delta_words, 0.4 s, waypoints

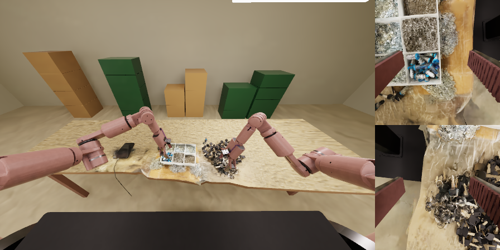R 217 595 368, -26 96 -4, -12 1 99, 81. L -127 591 451, 27 96 -3, -13 1 -99, 81. Base. Camera 734, 0 61 79, 100 0 0

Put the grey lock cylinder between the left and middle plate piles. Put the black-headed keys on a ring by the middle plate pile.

R right 0 tipaway 0 L right 0 tipaway 0 B520502500
